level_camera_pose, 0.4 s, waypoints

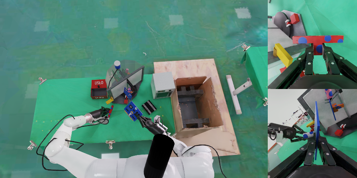R 17 1296 315, -77 7 64, 54 61 58, 4. L -219 1392 377, 46 77 44, -35 61 -71, 20. Camera 1468, -1 93 38, 100 1 0
R504824329423507564554561558004 L445848344546577544465561429020

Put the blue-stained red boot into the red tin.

R504824329424507564554561558000 L433847354528584547431552450000
